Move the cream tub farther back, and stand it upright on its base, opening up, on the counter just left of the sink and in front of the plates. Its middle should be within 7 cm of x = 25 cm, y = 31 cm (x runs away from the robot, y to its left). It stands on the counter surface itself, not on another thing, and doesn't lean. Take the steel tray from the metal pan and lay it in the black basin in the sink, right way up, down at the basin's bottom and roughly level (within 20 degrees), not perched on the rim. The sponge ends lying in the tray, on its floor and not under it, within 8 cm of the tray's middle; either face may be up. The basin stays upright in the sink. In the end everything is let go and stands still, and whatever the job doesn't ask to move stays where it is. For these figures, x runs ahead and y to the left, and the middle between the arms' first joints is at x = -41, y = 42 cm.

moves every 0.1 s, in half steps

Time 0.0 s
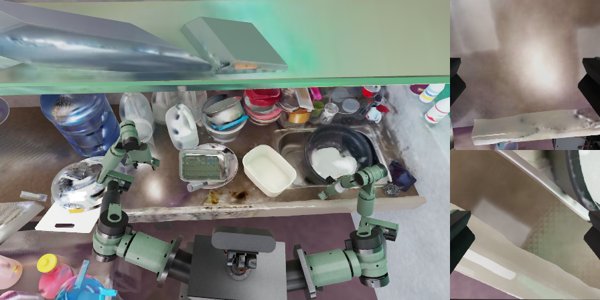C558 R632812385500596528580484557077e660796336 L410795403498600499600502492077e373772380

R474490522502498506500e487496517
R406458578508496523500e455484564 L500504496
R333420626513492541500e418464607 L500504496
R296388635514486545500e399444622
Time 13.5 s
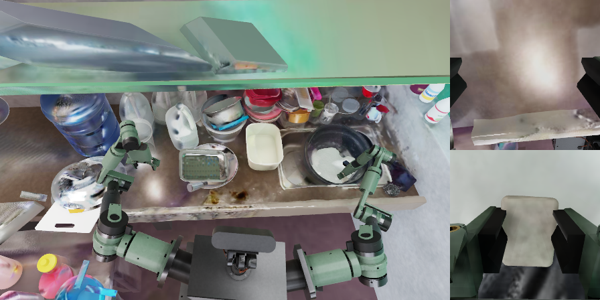C558 R678857425496600508589500545031e656789348 L410795403498600499600502492077e373772380

hold
hold
R498490498
R500478498
R500474500
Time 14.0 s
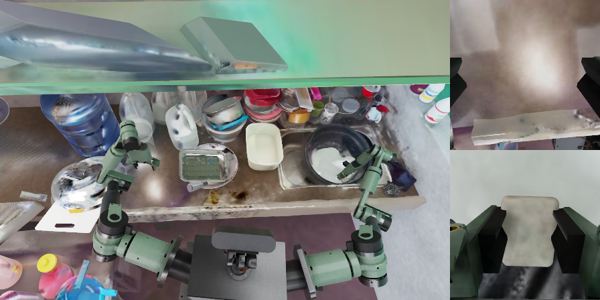C558 R677856424496600507589501546031e656789348 L410795403498600499600502492077e373772380

R500480502
R500492500
hold
hold
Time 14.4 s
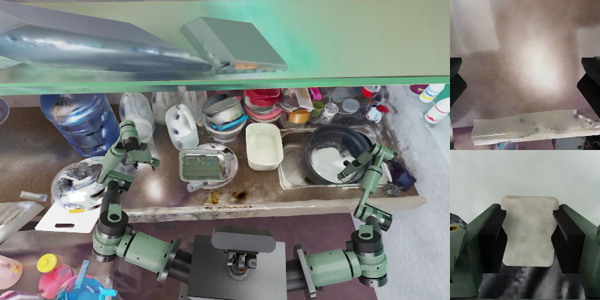C558 R677854424496600506589501546031e657788348 L410795403498600499600502492077e373772380

hold
R491478511504502502500e498496504
R461416537513502507500e497484518
R429344560521502512500e495466537
R407290562527502516500e494452551
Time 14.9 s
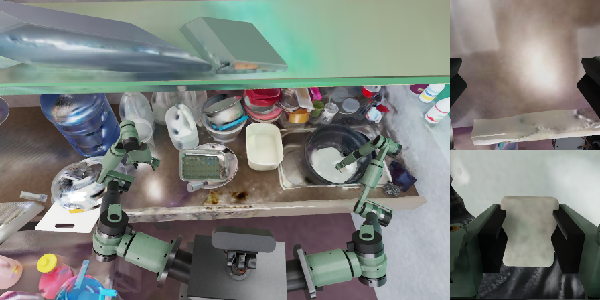C558 R669836431491598515590502544031e656785352 L410795403498600499600502492077e373772380

R395266538530498518500e492442555
R396270510527492514500e494440553
R410304483523492510500e494442545
R435354469518492505500e495454533
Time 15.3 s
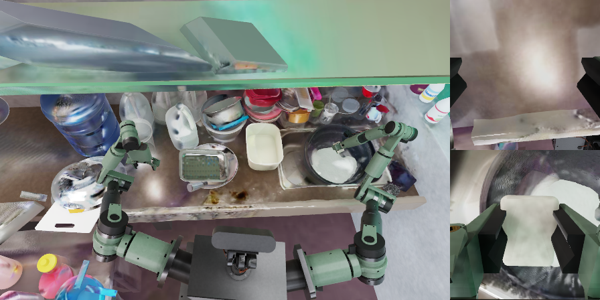C558 R646784434479591535588502548031e654772363 L410795403498600499600502492077e373772380

R464418475510494501500e497472518
R487470491e499488508
R498494498
hold
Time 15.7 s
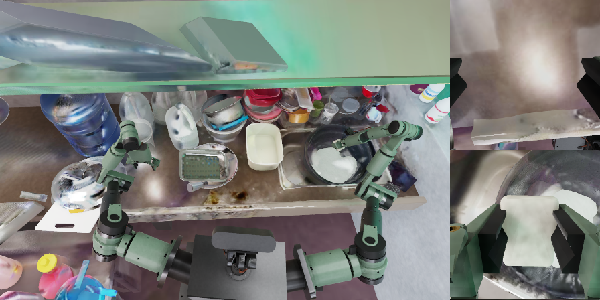C558 R643777431478590537587501549031e654769365 L410795403498600499600502492077e373772380

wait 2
L504498504e498496502
L517496511504500498500e492486505
L530492518508500495500e485476507
L542488523509500493500e479464510
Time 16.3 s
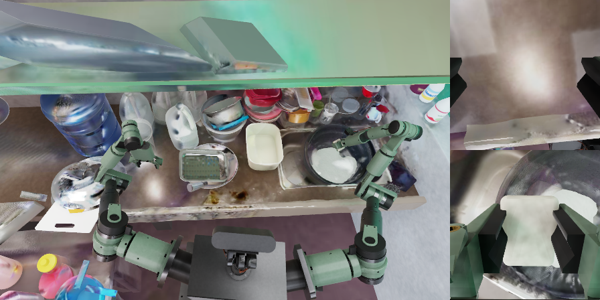C558 R643777431478590537587501549031e654769365 L415794406501600502600500492077e371768381

L552488526511500493500e475452510
L560492527511500491500e469444511
L564494525509500489500e466438507
L564498521509498487500e464434505
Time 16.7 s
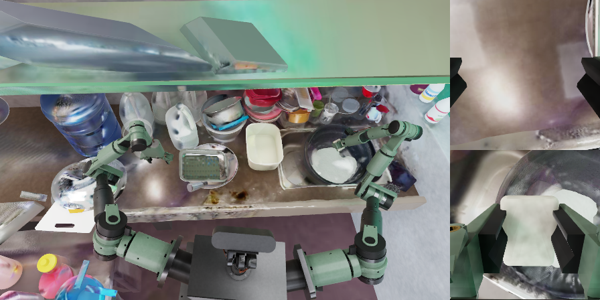C558 R643777431478590537587501549031e654769365 L429793411508599510599492492077e365756383

L560504517507496485500e462434499
L555508512503494486500e464434497
L551510510501492484500e465434495
L543514507499490484500e465440489
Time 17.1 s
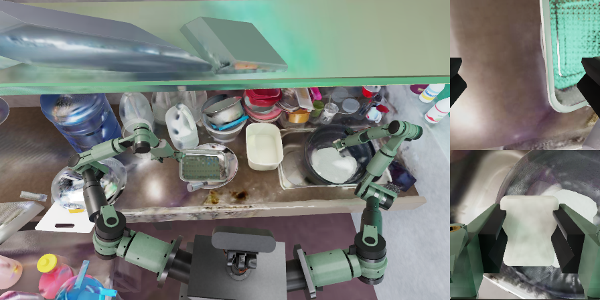C558 R643777431478590537587501549031e654769365 L441795413520597513598481497077e357742382

L533516505497488484500e469444486
L527514506497488484500e471452486
L521510506497488486500e477460488
L514508505497488488500e483468489
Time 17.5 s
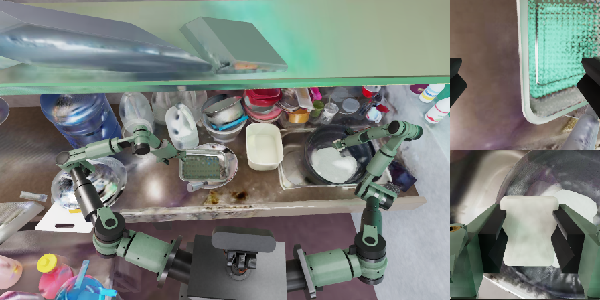C558 R643777431478590537587501549031e654769365 L447798414529595512595470506077e351733379

L510506505497490492500e487476491
L506504504498496496500e494486496
Le498496498
hold
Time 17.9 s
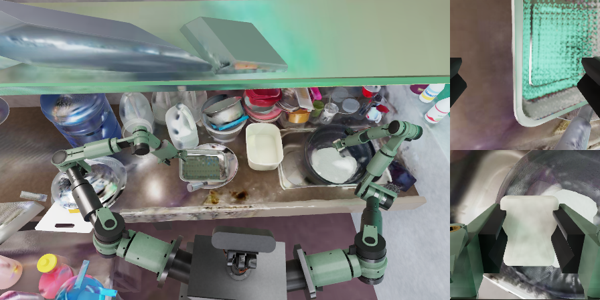C558 R643777431478590537587501549031e654769365 L448799414532594512594467509077e350730378

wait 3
L502512502502500496466
L506522504502500494466
L504528502502500494473
L506528502502500494493
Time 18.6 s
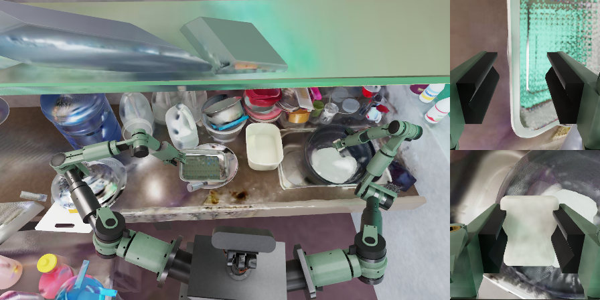C558 R643777431478590537587501549031e654769365 L449803415536592513592463509037e348732376

L506528502502500494506
L508528503502500494500
L506526504502500494500
L504518502
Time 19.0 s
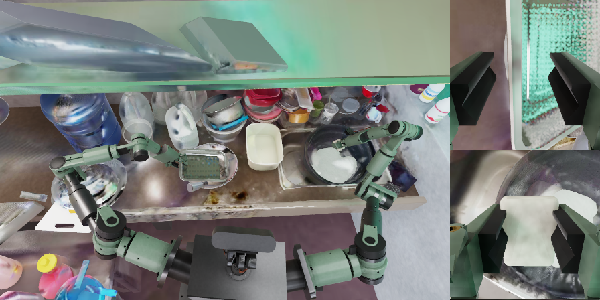C558 R643777431478590537587501549031e654769365 L451808416540591514591459508041e346735374

L502508500500500498460e500516496
L500502500500500500460e500514498
L500502498500500500470
L500500500500498500490
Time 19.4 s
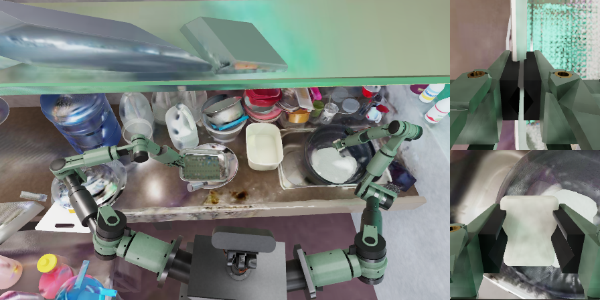C558 R643777431478590537587501549031e654769365 L451809416541590514591458507003e346737374

hold
hold
hold
L498490502
L498478506
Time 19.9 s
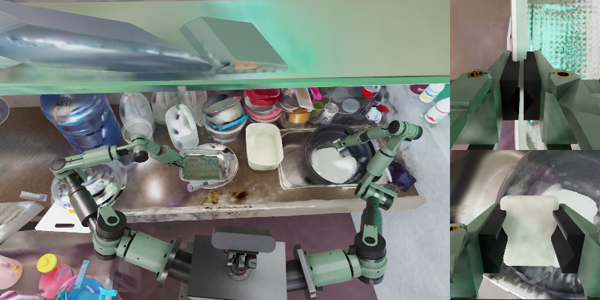C558 R643777431478590537587501549031e654769365 L451808415540591514591459508002e346737374

L499474508
L501472510
L501472510
L501472508
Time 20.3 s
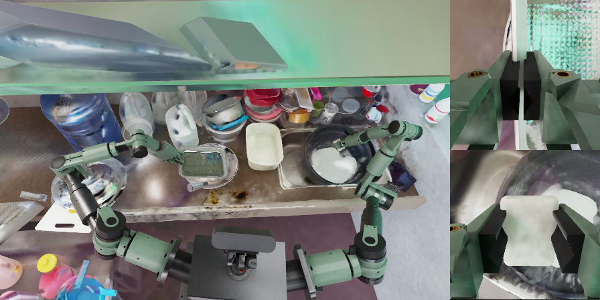C558 R643777431478590537587501549031e654769365 L450803417540591514591459509002e347735375

L499472508
L501474508
L500486504
L500496502
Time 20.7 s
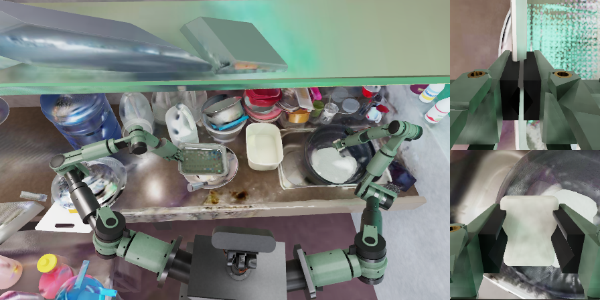C558 R643777431478590537587501549031e654769365 L450799419540591514591459509002e347733376

hold
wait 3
L527452492499504492498e509486509
L576364468498510480498e522460524
L579346458498512480498e526452526
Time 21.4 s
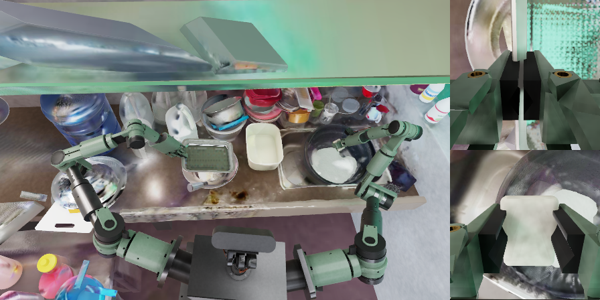C558 R643777431478590537587501549031e654769365 L459781415548587511587451505002e349729378

L538422477501506490498e515474513
L508484497
hold
hold
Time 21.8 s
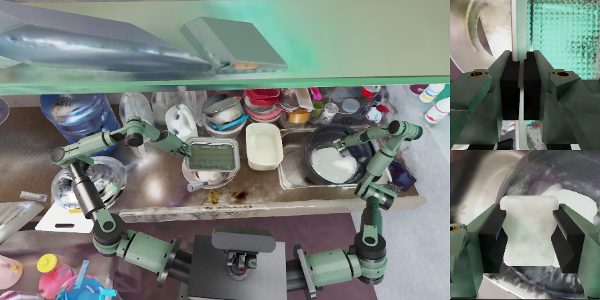C558 R643777431478590537587501549031e654769365 L462776413550586510586449504002e351726380

hold
hold
L512502503498502500498e511500507
L547508508494504494498e534500525
L593514515487508491498e562498545
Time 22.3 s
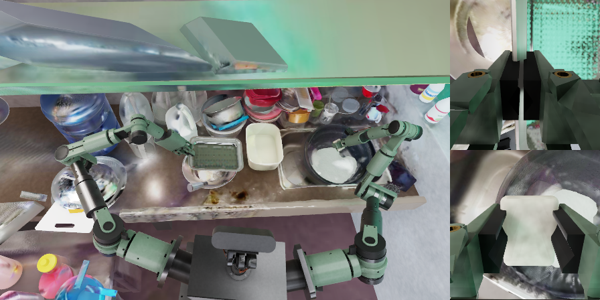C558 R643777431478590537587501549031e654769365 L469777414552585506585447504002e357726383

L632522524485510489498e595494561
L661528529485508487498e620490565
L675534536489506489498e639484563
L682538542495504492498e655476554
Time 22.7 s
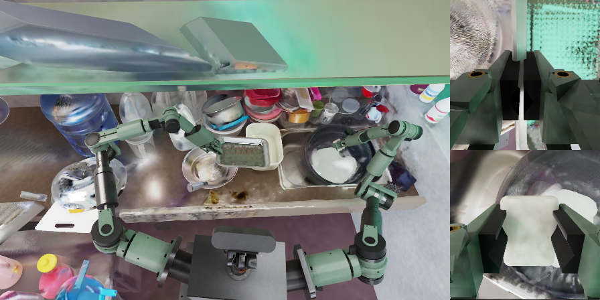C558 R643777431478590537587501549031e654769365 L504785422559581496581441505002e383723396

L676538548502502494498e662470539
L663532551508500495498e656468524
L645524555512498497498e645468508
L620514549516498499498e624472498
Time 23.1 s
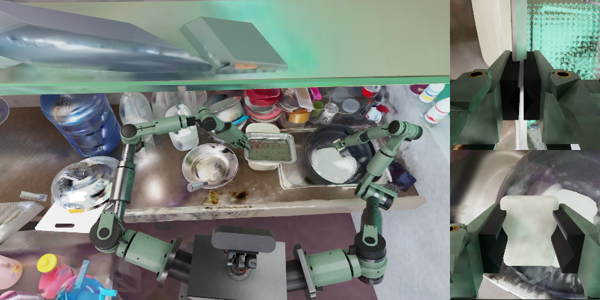C558 R643777431478590537587501549031e654769365 L534791433561579500579439502002e412718401

L587508537514498499498e594480493
L550500522510500499498e554488494
L519500509e520496496
L504500502
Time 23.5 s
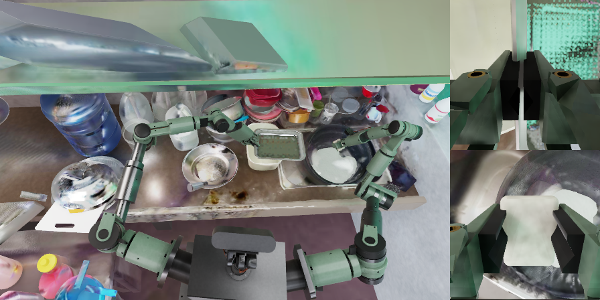C558 R643777431478590537587501549031e654769365 L546792438562579506579438498002e425715400

hold
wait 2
R426510526506488502500e468516507
R248522560521460510500e397548514
R296516538517466511500e416538509
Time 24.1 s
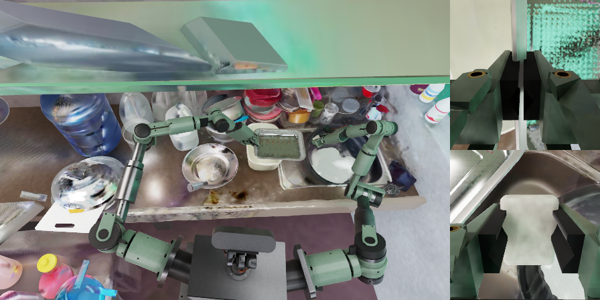C558 R615780438468586540578500562031e643775367 L546792438562579506579438498002e425715400

R252506504517460517500e404540502
R220498492518458523500e396540498
R348500484507476511500e442520499
R474498498
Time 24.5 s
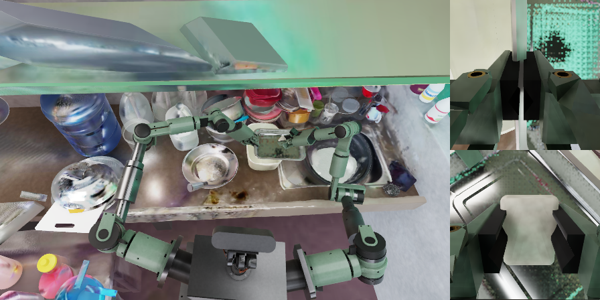C558 R576781437452578539564501577031e628780367 L546792438562579506579438498002e425715400

hold
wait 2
R502512500
R502524500
R500528498
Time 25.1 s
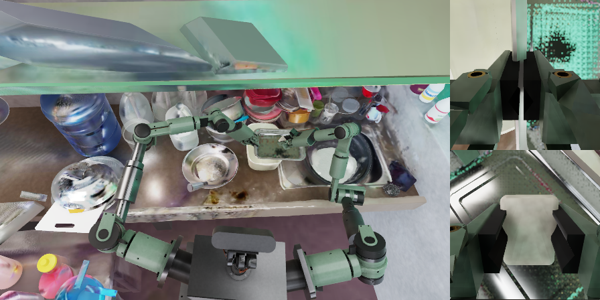C558 R576783438452578540564501577031e628782365 L546792438562579506579438498002e425715400

R500530498
R500526500
R500518500
R500510500500500502524
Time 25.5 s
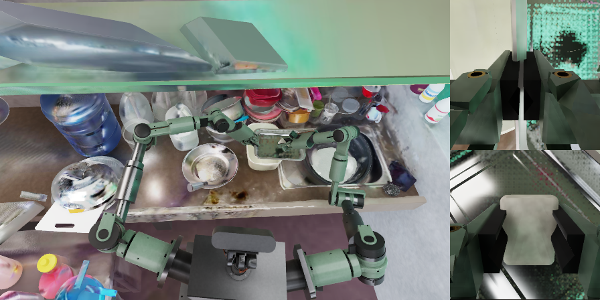C558 R577787438452578540564501577034e629785363 L546792438562579506579438498002e425715400

R500502500500500502524
R500500500500500500517
hold
hold
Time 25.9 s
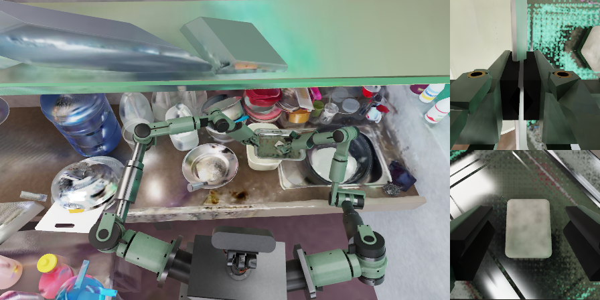C558 R577788438452578540564501577053e629785362 L546792438562579506579438498002e425715400

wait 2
R500488496500500500493
R500478494500500500493
R500474494500500500495
R500472494
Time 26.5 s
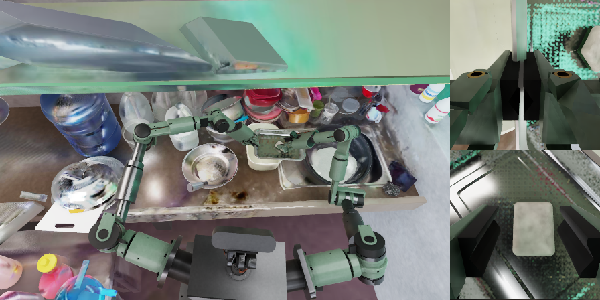C558 R576784436452578539564501577046e629783364 L546792438562579506579438498002e425715400

R499472492
R499472492
R500472494
R500472494
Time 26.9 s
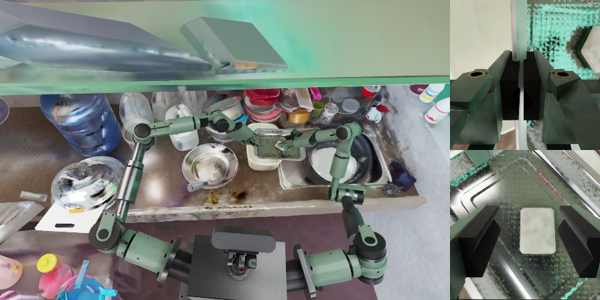C558 R576778435451578539564501577046e628780367 L546792438562579506579438498002e425715400

R500484496
R500496500
hold
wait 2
R504504502506496498500e510506495
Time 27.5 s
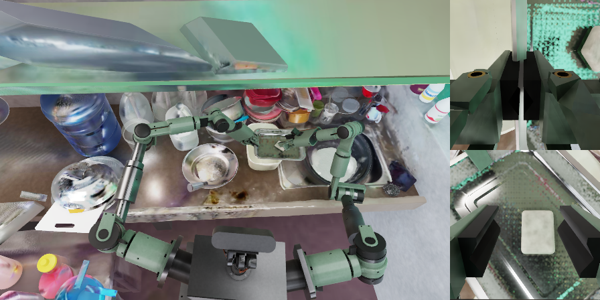C558 R576776435451578540563500577046e629780366 L546792438562579506579438498002e425715400

R517514507519490492500e534524477
R531526506533480487500e567542455
R536534493545470480500e591554431
R532540473550464476500e605554411
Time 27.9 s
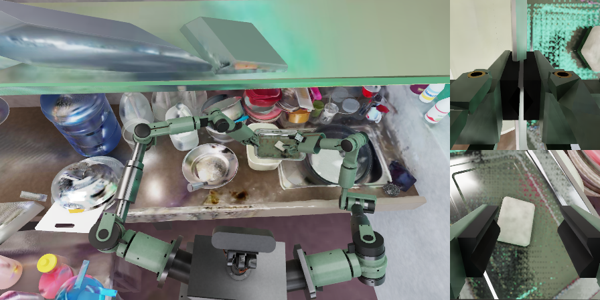C558 R582781434451569553546469583046e643787356 L546792438562579506579438498002e425715400

R518544452548458474500e608548399
R505546433542458475500e604534397
R494540422536460477500e593520402
R488532429527468484500e570508422
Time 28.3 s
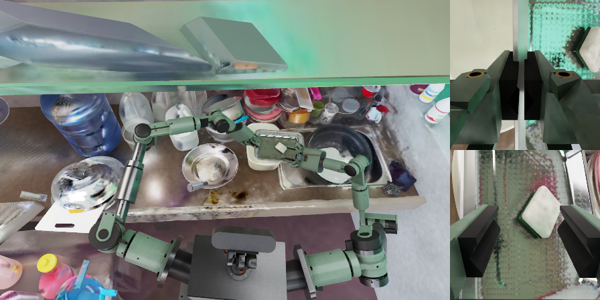C558 R581787422445560558512437577046e663794337 L547793437562579505579439496004e425715400

R492524452513480491500e542502452
R498512480502492496500e515500485 L500500502498498500495
R500504494 L500498502498498498494
R500504496 L500498502498498498494
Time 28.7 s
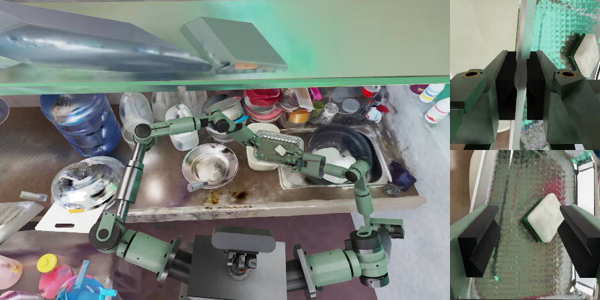C558 R581789418443559557507434575046e667794332 L546793437562579505579439496006e425715400

R500504498
hold
R500504496
R500502496
R502502498
R502504498
R500504498
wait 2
R500504496
R500504498
R500492504
R500480506
